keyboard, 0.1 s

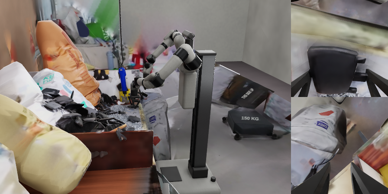R 9 714 2180, 1 100 0, -70 1 -71, 29. L -95 799 1988, -6 100 -4, 37 -1 -93, 79. Camera 816, 0 34 94, 100 0 0

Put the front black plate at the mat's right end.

L> f1 x17
